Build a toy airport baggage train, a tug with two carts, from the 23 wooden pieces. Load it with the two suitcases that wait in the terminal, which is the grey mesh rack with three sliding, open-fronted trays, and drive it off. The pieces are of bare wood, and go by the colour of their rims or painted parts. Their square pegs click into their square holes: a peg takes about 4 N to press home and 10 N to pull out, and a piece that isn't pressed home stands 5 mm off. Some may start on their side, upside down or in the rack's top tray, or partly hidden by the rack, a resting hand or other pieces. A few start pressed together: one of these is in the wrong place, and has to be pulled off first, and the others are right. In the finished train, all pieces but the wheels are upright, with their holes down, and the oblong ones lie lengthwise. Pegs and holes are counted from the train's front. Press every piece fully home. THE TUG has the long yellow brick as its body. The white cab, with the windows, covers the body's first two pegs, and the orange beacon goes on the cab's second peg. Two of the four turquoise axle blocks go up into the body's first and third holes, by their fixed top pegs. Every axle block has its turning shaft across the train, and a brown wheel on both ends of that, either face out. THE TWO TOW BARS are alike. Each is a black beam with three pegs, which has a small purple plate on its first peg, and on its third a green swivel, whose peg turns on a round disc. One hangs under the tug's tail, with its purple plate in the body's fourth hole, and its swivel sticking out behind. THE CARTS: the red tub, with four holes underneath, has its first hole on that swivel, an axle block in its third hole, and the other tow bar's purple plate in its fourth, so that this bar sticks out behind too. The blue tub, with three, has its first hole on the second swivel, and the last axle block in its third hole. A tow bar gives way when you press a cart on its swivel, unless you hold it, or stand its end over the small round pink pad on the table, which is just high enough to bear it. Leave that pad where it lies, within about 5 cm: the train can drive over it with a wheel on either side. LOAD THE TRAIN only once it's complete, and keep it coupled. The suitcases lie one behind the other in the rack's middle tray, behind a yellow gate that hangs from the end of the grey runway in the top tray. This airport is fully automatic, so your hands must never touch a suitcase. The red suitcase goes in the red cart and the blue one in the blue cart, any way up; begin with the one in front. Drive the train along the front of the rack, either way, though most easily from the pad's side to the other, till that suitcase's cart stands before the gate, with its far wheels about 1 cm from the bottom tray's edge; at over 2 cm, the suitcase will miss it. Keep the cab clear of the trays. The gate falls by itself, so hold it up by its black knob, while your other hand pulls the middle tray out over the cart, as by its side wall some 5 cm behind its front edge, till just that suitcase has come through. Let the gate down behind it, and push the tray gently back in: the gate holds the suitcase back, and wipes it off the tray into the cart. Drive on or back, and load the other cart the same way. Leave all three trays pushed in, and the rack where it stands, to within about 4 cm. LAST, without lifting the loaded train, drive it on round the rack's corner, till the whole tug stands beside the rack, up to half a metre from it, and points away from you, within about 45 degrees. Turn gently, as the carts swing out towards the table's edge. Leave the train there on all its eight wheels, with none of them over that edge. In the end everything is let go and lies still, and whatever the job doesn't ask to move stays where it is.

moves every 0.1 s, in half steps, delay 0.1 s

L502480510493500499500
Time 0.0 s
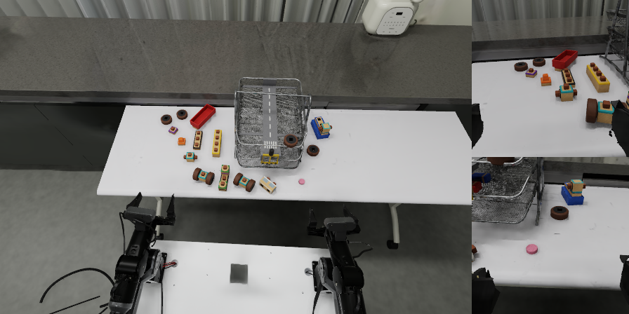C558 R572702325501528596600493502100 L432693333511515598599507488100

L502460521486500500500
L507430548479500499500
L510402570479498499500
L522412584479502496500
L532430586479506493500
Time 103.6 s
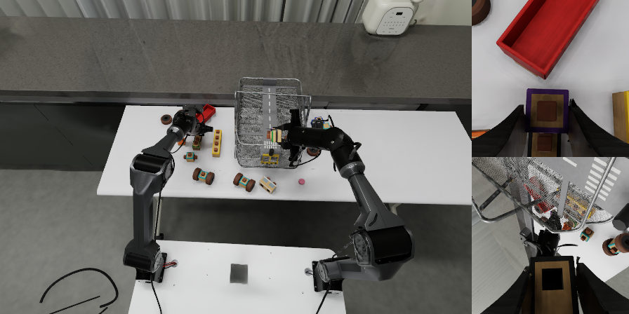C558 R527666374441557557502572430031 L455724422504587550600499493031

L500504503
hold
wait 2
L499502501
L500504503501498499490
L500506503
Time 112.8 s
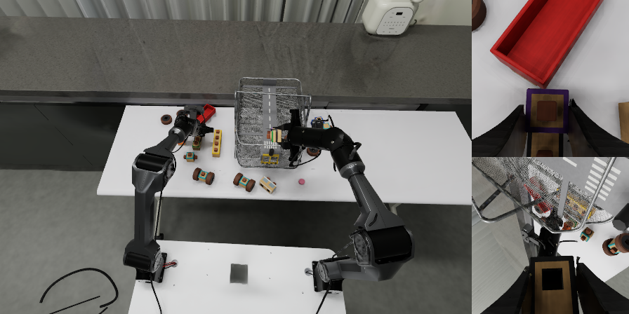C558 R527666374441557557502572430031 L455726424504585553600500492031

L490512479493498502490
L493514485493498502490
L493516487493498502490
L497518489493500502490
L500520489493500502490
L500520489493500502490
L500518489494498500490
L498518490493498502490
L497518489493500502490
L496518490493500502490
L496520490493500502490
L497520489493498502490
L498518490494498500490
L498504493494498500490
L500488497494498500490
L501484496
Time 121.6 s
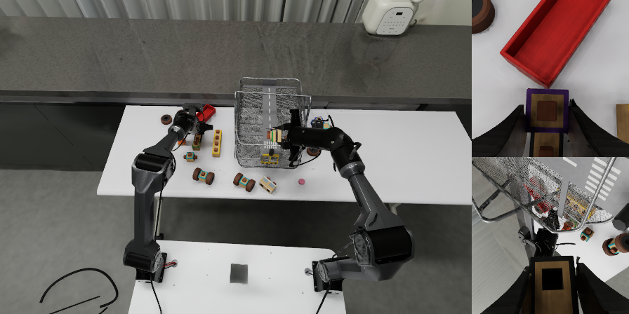C558 R527666374441557557502572430031 L454724424502586551600500495031

hold
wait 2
L500502503503504500490
L499504507501508501490
L500506506501508501490
L500506503
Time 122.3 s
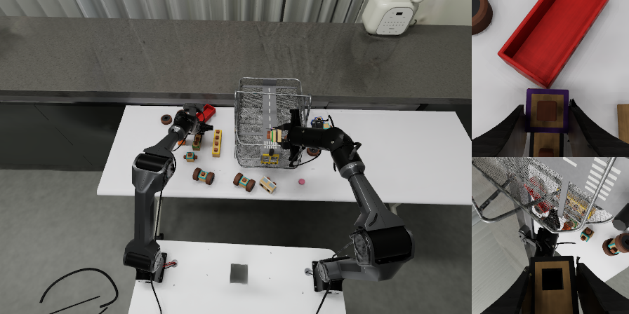C558 R527666374441557557502572430031 L455725424503586551600501493031

L500504503
hold
L499504501
L500506500
L500506500
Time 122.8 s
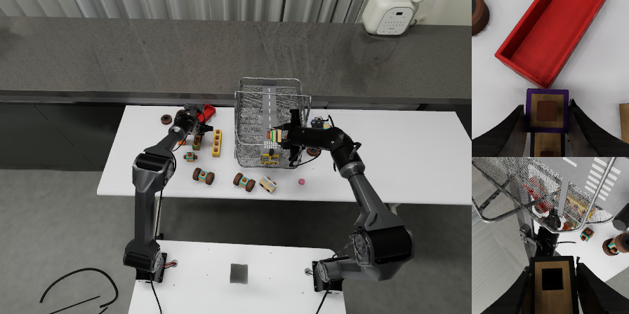C558 R527666374441557557502572430031 L455725425503586551600502491031

L500508500
L500508500
L499508499
L500504500
hold
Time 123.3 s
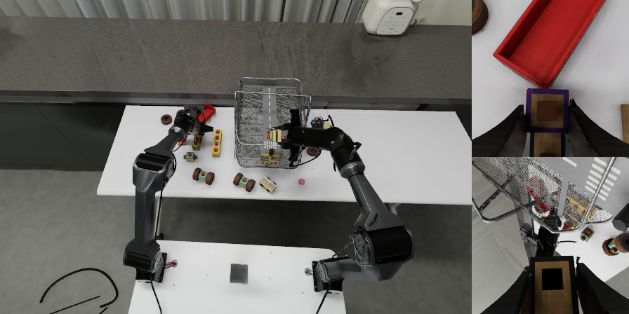C558 R527666374441557557502572430031 L455726425503586551600502491031

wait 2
L499504499
L499506499
L501508499
L501508499
L501508499
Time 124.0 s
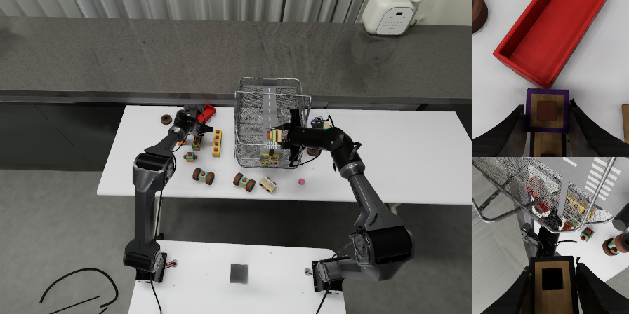C558 R527666374441557557502572430031 L454726425504586551600501491031

L501506499
L500506497
L500506497
L500506497
L500506497
L500506497
L500506497
L500506497
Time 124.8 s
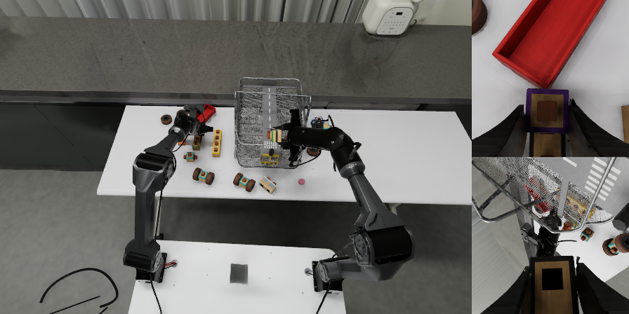C558 R527666374441557557502572430031 L455726425504585552600501491031

L500506497
L500506497
L500506497
L500506497
L500504497
L500504497
L500504497
L500504497
L500504497
L500504497
L500504497
L500504497
L500504497
L500492497
L500478497
L501460487
L504442476
L504440473
L502442480
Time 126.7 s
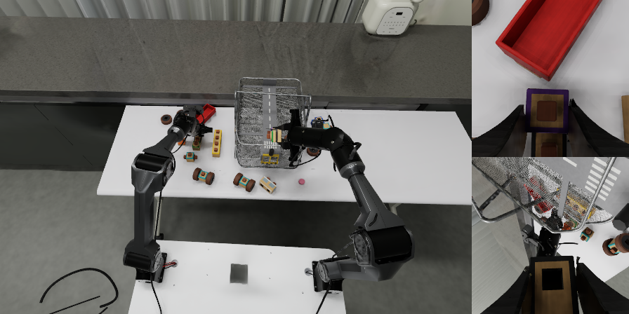C558 R527666374441557557502572430031 L454725422503587549600501492031

L504450487507498498490
L505458489506498500490
L505458491507498498490
L505458491507500498490
L504458493508500500490
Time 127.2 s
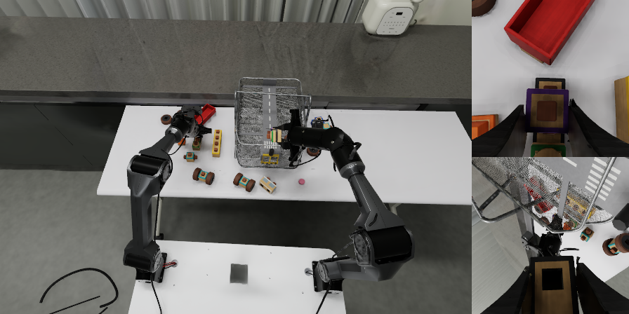C558 R527666374441557557502572430031 L454722418503588548600500493031

L504460498508500500490
L506464506508500500490
L504466510508502500490
L504466510508502500490
L504466510508502500490
L504466510510502501490
L504466510510502501490
L504466510508502500490
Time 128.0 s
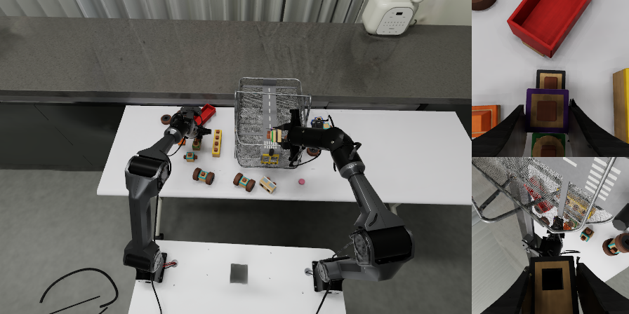C558 R527666374441557557502572430031 L454721416503588547600500494031

L506466511510502501490
L505466513510502501490
L505466513508502500490
L506466511510502501490
L505466513510502501490
L505466513508502500490
L505466513508502500490
L505466513510502501490
L505466513510502501490
L505466513508502500490
L505466513508502500490
L505466513510502501490
L505466513510502501490
L505466513508502500490
L505466513508502500490
L505466513508502500490
L505466513510502501490
L505466513510502501490
L505466513508500500490
L505466513508502500490
L505466513510502501490
L505466513510502501490
L505466513508500500490
L505466513508502500490
L505466513510502501490
L505466513510502501490
L505466513508502500490
L505466513508502500490
L505466513508502500490
L505466513510502501490
L505466513510502501490
L505466513508500500490
L505466513508502500490
L505466513510502501490
L505466513510502501490
L505466513508500500490
L505466513508502500490
L505466513508502500490
L505466513510502501490
L505466513510502501490
L505466513508500500490
L505466513508502500490
L505466513508502500490
L505466513510502501490
L505466513510502501490
L505466513508502500490
L505466513508502500490
L505466513508502500490
L505466513510502501490
L505466513510500501490
L505466513508500500490
L505466513508502500490
L505466513510502501490
L505466513510502501490
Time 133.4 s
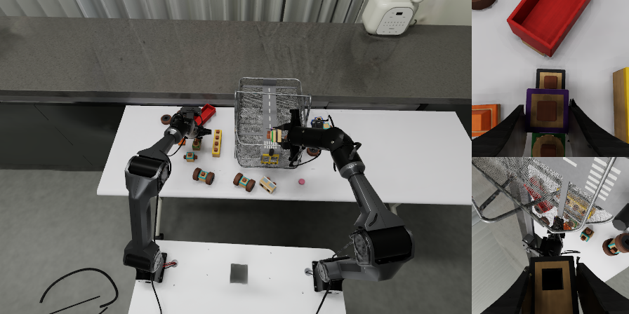C558 R527666374441557557502572430031 L454721416503588547600500494031

L505466513508502500490
L505466513508502500490
L505466513508502500490
L505466513510502501490
L505466513510502501490
L505466513508502500490
L505466513508502500490
L505466513508502500490
L505466513510502501490
L505466513510502501490
L505466513508502500490
L505466513508502500490
L505466513508502500490
L505466513510500501490
L505466513510500501490
L505466513508502500490
L505466513508502500490
L505466513508502500490
L505466513508502500490
L505466513508502500490
L505466513508502500490
L505466513508502500490
L505466513508502500490
L503470508508500500490
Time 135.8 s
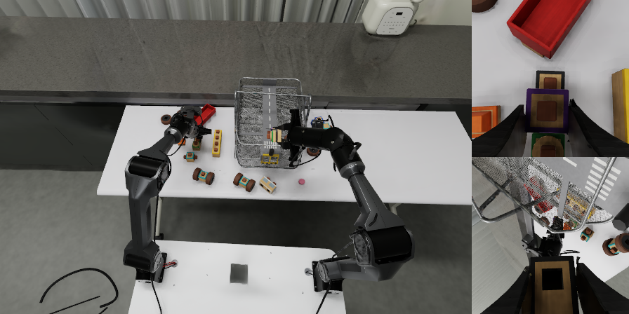C558 R527666374441557557502572430031 L454720416503588548600500493031

L503474508507500501490
L503476508506500500490
L503478508506500500490
L503478508506500500490
L503478508506502500490
L502488513504500501490
L499496518503500500490
L499498527
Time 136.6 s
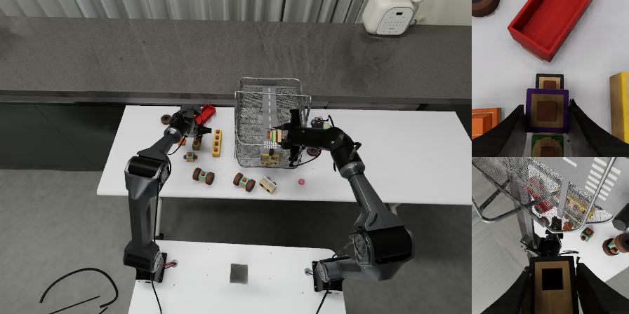C558 R527666374441557557502572430031 L454719417503587549600500494031

L501500528
L501498525
L501494523
L499498516
L497502511
